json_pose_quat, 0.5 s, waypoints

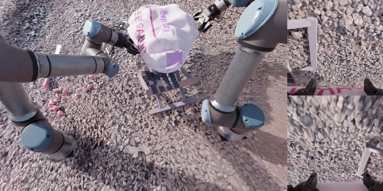R 606 -349 181, -10 70 -70, -99 -14 0, 88. L 488 9 188, 25 -67 -70, 94 35 0, 87. Camera -188 24 894, 45 -3 -89, -10 -100 -2
{"right": {"position": [0.606, -0.349, 0.181], "rotation": [0.254, -0.697, 0.605, 0.289], "gripper": 0.088}, "left": {"position": [0.488, 0.009, 0.188], "rotation": [0.316, 0.527, 0.758, -0.220], "gripper": 0.087}}

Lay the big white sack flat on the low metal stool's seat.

{"right": {"position": [0.576, -0.341, 0.185], "rotation": [0.248, -0.709, 0.589, 0.297]}, "left": {"position": [0.447, 0.002, 0.199], "rotation": [0.330, 0.510, 0.764, -0.219], "gripper": 0.088}}
